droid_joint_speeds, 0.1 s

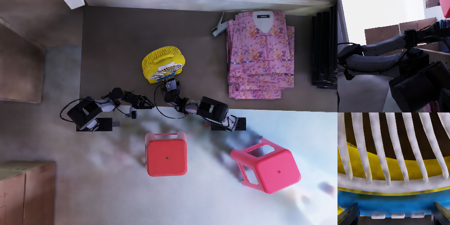R joints 69 120 46 40 43 24, 265 -29 36, 85 33 -41, 36 -93 0, 70. L joints -50 96 22 80 63 95, 96 59 188, -38 -92 4, 13 -10 -99, 98. Camera 10 5 1487, 4 -3 -100, 0 -100 3

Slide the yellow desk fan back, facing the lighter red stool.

[-0.11, 0.10, 0.20, -0.03, -0.10, -0.07, 0.30, 0.00, 0.00, 0.00, 0.00, 0.00, 0.00, 0.00]
